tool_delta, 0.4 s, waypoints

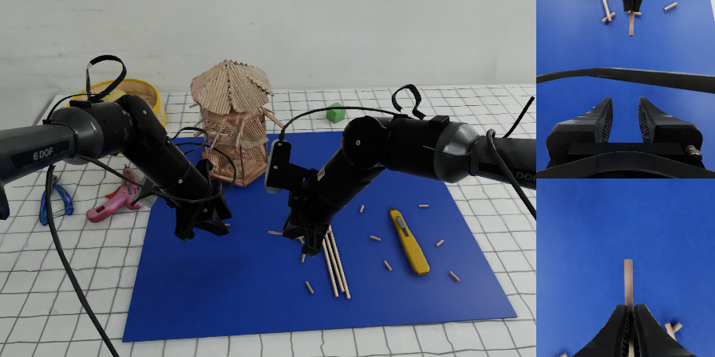R 36 457 292, -40 92 4, 12 1 99, 2. L -79 456 309, 47 88 -6, -8 -3 -100, 25. Camera 535, 0 75 66, 100 0 0

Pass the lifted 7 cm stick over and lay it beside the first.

R498498507501499500498 L552505523499503502499
